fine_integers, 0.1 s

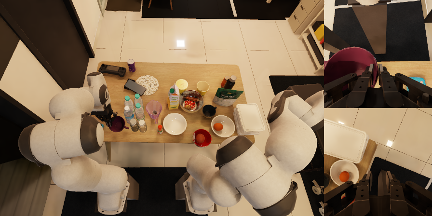R 242 -635 364, 1 -1 -100, -93 -37 0, 26. L 330 286 212, -44 -7 -90, 3 100 -9, 9. Camera -97 -11 1257, 45 -2 -89, 0 -100 2
24188,-63488,36430,26008,-17590,134,2598,32969,28601,21179,-674,-26887,1158,861

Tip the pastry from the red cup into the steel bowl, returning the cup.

24183,-63486,36421,26012,-17579,147,2618,33921,31594,19497,546,-26379,1910,0
